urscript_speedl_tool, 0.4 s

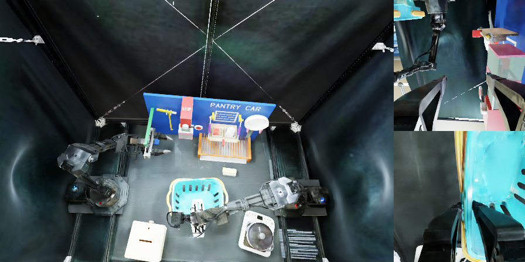R 59 1123 113, -1 99 10, -2 -10 99, 12. L -86 1038 435, 99 9 -9, 9 0 100, 53. Camera 1244, 4 89 45, 100 -5 0

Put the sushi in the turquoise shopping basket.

speedl(in_tool([0.000, 0.000, 0.000, 0.00, 0.00, 0.00]), a=5) # right
rq_move(67) # right
speedl(in_tool([0.000, 0.000, 0.000, 0.00, 0.00, 0.00]), a=5) # left
rq_move(34) # left
